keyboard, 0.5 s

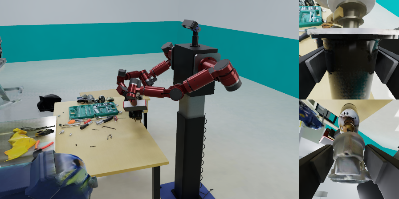R -127 677 1858, 40 18 -90, 76 48 44, 48. L -82 715 1737, 10 64 76, 99 -11 -4, 62. Camera 872, 0 34 94, 100 0 0

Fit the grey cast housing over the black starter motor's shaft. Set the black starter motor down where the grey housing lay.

R> d1 f13 s15 x44 L> w1 x40
